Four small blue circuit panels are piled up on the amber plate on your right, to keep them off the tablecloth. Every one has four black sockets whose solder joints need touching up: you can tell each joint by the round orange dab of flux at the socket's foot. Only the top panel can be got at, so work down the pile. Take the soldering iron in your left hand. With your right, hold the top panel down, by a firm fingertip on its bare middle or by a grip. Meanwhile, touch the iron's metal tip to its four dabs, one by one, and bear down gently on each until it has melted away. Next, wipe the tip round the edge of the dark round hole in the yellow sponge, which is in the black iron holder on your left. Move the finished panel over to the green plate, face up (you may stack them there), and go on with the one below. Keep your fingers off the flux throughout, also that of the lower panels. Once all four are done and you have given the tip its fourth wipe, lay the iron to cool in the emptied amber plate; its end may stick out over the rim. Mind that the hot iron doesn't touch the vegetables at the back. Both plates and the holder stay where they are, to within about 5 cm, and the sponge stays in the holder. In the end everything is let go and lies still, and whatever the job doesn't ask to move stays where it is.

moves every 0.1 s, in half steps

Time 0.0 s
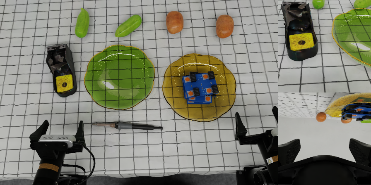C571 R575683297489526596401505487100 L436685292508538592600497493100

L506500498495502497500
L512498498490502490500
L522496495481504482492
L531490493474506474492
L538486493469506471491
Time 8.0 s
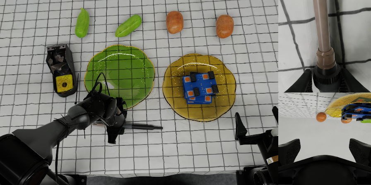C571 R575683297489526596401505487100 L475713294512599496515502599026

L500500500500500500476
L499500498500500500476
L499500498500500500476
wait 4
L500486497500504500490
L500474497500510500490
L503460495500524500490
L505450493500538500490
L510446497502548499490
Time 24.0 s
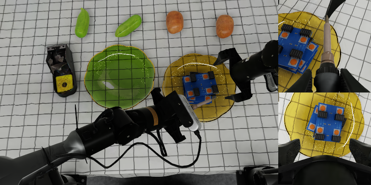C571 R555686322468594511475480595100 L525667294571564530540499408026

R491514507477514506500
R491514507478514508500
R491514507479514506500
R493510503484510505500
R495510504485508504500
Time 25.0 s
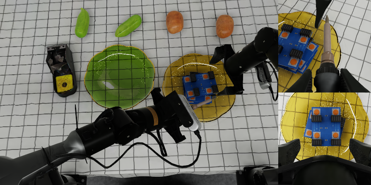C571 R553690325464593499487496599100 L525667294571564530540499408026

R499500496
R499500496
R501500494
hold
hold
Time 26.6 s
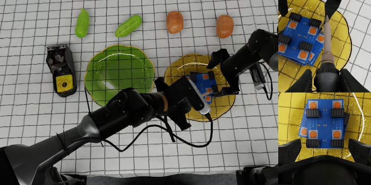C571 R553701327463593492486503599095 L526669301557578527544499410026

R502508499503498500483 L498544548478492543490
R502506499502500499487 L498544548480494542490
R502506499502500499474 L507546541483494534490
R503504500502500499479 L511546532487496526490
R502504499502500499484 L516542526491496517490
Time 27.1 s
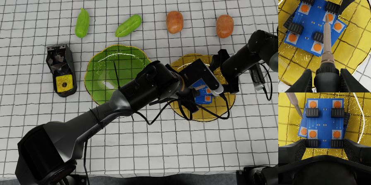C571 R553702327463593493486502599077 L528675310538590520548500412026

R502504499502500499484 L513536520492498512490
R500502497500500500484 L512530516493498508490
L510526510495500507490
L511524507
L509522505
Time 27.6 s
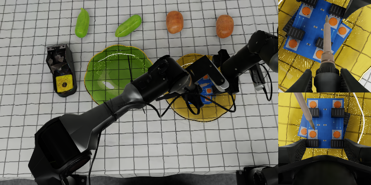C571 R553702327463593493486502599077 L531679313534592518548499412026

L509522505
L509522505
L507520502
L503516500
L502512499
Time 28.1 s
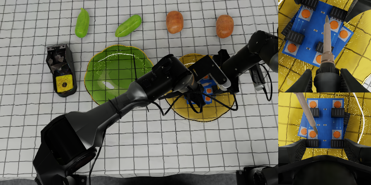C571 R553702327463593493486502599077 L533681315534592518548499413026

L500510500
L499510498
L499512498
L499510498
L499508498
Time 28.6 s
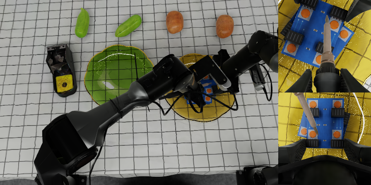C571 R553702327463593493486502599077 L533682315533593517548499413026

L499504498
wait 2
L499506493
L500512487
L502518483
L505518481
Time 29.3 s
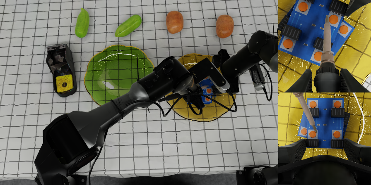C571 R553702327463593493486502599077 L532685313532594516549498413026

L509514483
L510512487
L508504494
L506504498
L504506499
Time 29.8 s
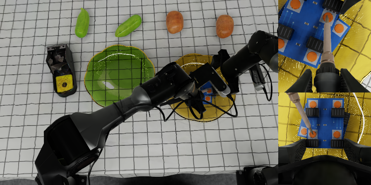C571 R553702327463593493486502599077 L533687312532593516549498413026

L503510498
L502510496
L502508496
L502508496
L502506496
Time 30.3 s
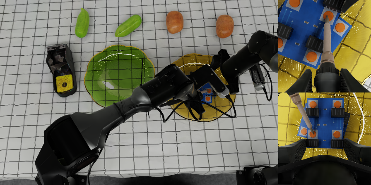C571 R553702327463593493486502599077 L533689312532593517549499413026

L501508494
L502506496
L502504496
L500504497
L500504497
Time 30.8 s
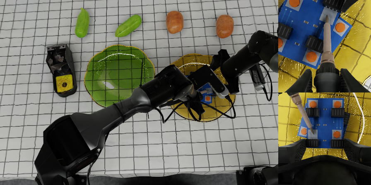C571 R553702327463593493486502599077 L533690311532593517549499413026

L502504496
L500504497
L500502497
hold
hold
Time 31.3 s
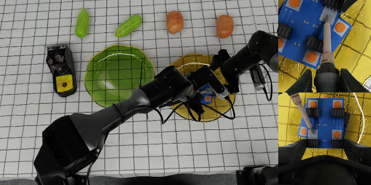C571 R553702327463593493486502599077 L533690311533593518549499413026

hold
L500488500
L500472503
L496466527
L495462548
L495472548
L492486550
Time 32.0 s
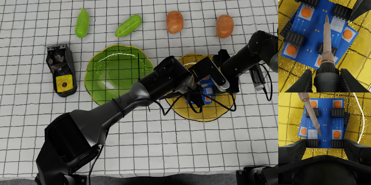C571 R553702327463593493486502599077 L533685316533593518548500412026

L493494546
L497496544
L496494534
L498498522
L497502515
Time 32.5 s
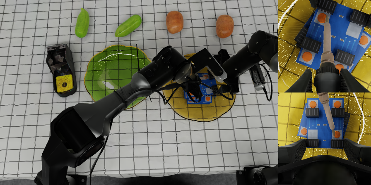C571 R553702327463593493486502599077 L532687322532593517548500412026

L499506511
L498510510
L499506508
L499506508
L498504507
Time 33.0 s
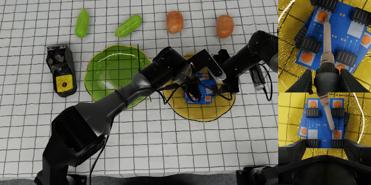C571 R553702327463593493486502599077 L532688323532593517547500412026

L496506508
L495506507
L495504507
L495504507
L495504507
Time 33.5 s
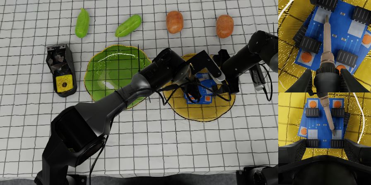C571 R553702327463593493486502599077 L532690323533593517547500412026

L495502507
L495502507
L495502507
L497502505
L497502505
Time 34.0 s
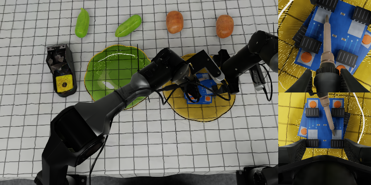C571 R553702327463593493486502599077 L532690323533593517547499412026

L497502505
L497502505
hold
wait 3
L499486498
L497474500
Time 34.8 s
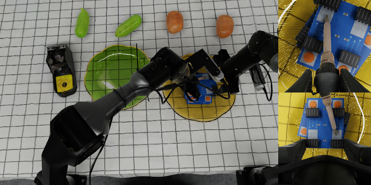C571 R553702327463593493486502599077 L531690323533593517548499412026

L482462497
L465452495
L447456491
L439464488
L456478487
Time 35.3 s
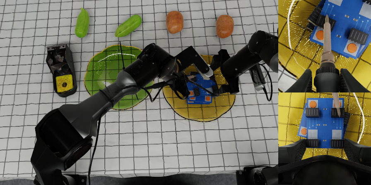C571 R553702327463593493486502599077 L522685323531594516550499413026

L467486491
L474488493503502495490
L482486494503502495490
L492492496505502493490
L499498496505502493490
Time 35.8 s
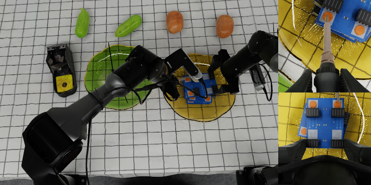C571 R553702327463593493486502599077 L516687322531594516550499413026

L505500496503502495490
L506500498503502495490
L507498497503502495490
L507498497503502495490
L507496497
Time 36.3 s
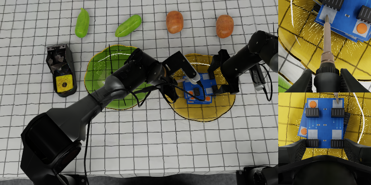C571 R553702327463593493486502599077 L516689322532593517549499413026

L506498498
L505500496
L505502496
L503504495
L503504495
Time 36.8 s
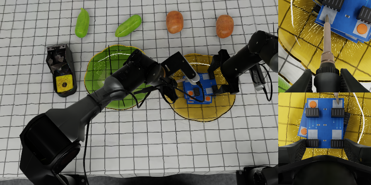C571 R553702327463593493486502599077 L516689322533593518549499413026

L503504495
L503504495
L503502495
L503502495
L505502496
L505502496
L505502496
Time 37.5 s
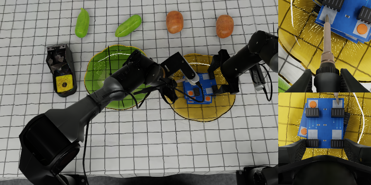C571 R553702327463593493486502599077 L516690322533592518549499413026

L502502496
hold
L500490497
L501478494
L505472471
L507466448
L507466451
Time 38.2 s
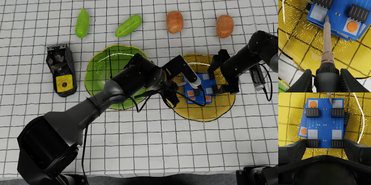C571 R553702327463593493486502599077 L517688317533593517549498413026

L507472454
L504480461
L504484461
L503484475
L503486488
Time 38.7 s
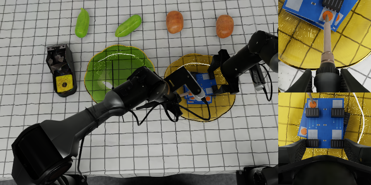C571 R553702327463593493486502599077 L517688309532593515549498413026

L503490495
L504494499
L504496502
L504492502
L502492503
